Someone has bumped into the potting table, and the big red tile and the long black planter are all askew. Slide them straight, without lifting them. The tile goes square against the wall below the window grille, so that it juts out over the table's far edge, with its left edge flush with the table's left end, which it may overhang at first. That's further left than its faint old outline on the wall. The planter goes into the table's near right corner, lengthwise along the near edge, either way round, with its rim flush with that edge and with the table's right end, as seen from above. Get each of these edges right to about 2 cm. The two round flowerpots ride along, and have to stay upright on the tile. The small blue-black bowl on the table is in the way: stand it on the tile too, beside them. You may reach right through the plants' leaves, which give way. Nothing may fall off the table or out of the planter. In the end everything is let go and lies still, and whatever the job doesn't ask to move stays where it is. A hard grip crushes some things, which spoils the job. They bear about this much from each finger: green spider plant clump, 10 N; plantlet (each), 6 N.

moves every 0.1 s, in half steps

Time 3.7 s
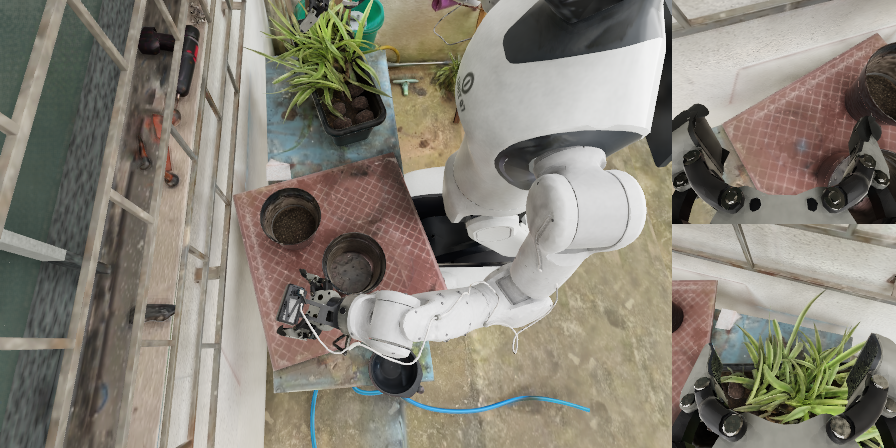C572 R468678444421556475470500596121e584680478 L471704274420556520524500597120e593699277

L521504483501502493500
L545506467502504488500
L557508449500502485492
L559510448500502483492
L559508448500502485494e541468442
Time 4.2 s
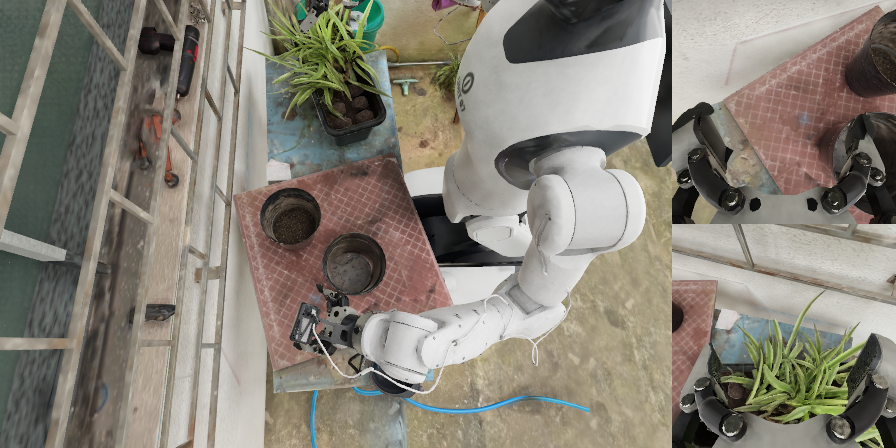C572 R468678444421556475470500596121e584680478 L482705266427564524528495596113e597696271

L538506465500502489500e539468448
L541510464499502487495
L553510459503502486495
L561512447501502482500e547452446
L540510465500502489500e543450446
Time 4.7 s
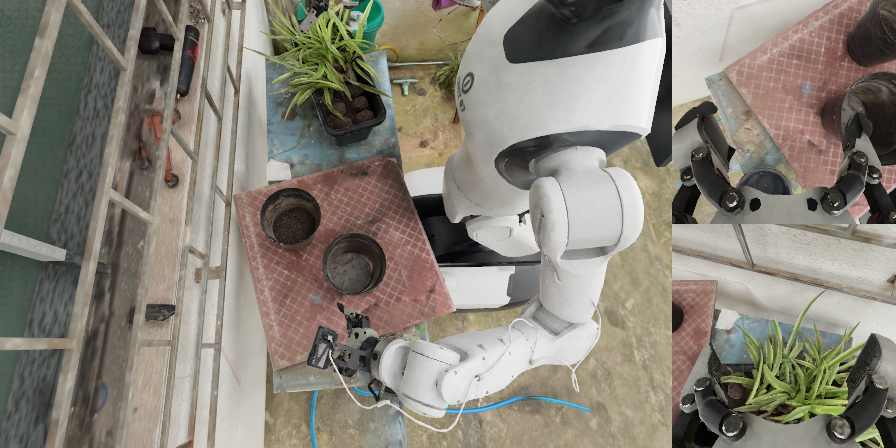C572 R468678444421556475470500596121e584680478 L494706257435571528529490595109e606687259

L541512464497502488495
L555512460502502484495
L561510447501502482500e539442458
L539508463500500489500e537442457
L541512464499502487494
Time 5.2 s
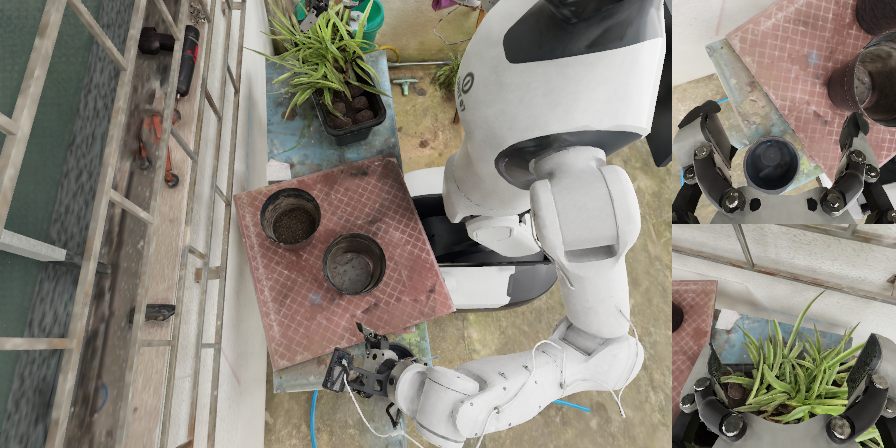C572 R468678444421556475470500596121e584680478 L505708248443577530531486594104e614676250

L553512461502504484494
L561510449500502483500e529442471
L540506465500500489500e527440470
L544510465499502487495
L555510460502504484495
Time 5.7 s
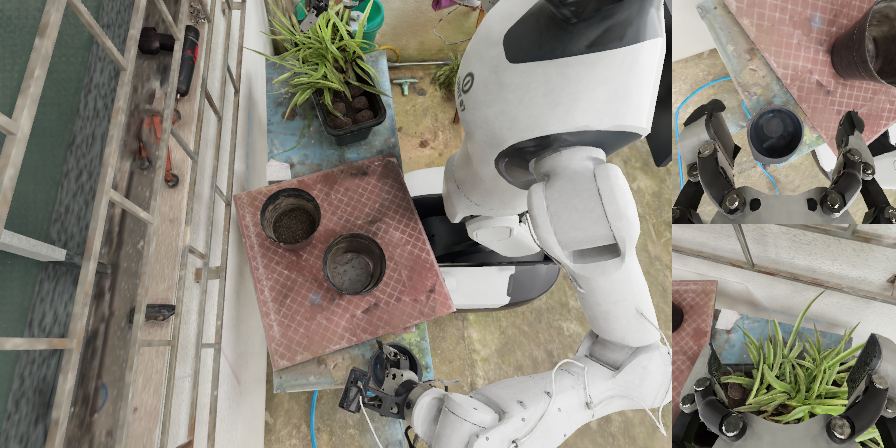C572 R468678444421556475470500596121e584680478 L516710240453582533532481593097e619665245

L557510453502502484500e517444478
L538506465500502489500e514442477
L536508471500502489495
L533506476501502491495
L531506475501500491500e507456486
